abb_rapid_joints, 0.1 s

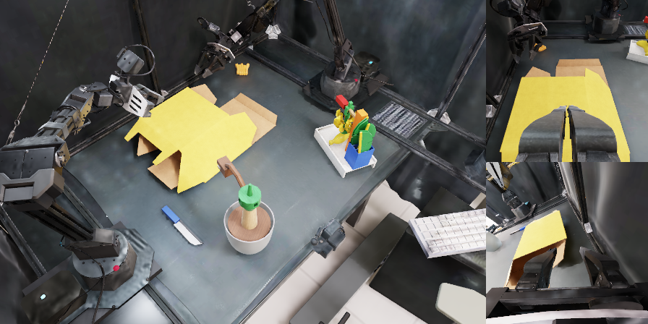R joints -70 25 25 -87 -63 64, 351 -137 92, 2 94 -33, 93 -14 -35, 48. L joints 52 -15 38 -66 44 91, 204 122 232, 0 -85 -53, -100 -1 0, 0. Camera -510 512 918, 45 -44 -78, -71 -71 0
T_ROB_R: MoveAbsJ [-69.7,25.0,25.2,-86.6,-63.3,63.8], vmax, fine, tool0;
T_ROB_R: g_MoveTo 48.2;
T_ROB_L: MoveAbsJ [51.8,-15.0,37.5,-66.0,44.1,90.8], vmax, fine, tool0;
T_ROB_L: g_MoveTo 0.0;

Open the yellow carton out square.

T_ROB_R: MoveAbsJ [-70.9,26.7,24.0,-91.8,-67.9,67.4], vmax, fine, tool0;
T_ROB_R: g_MoveTo 48.4;
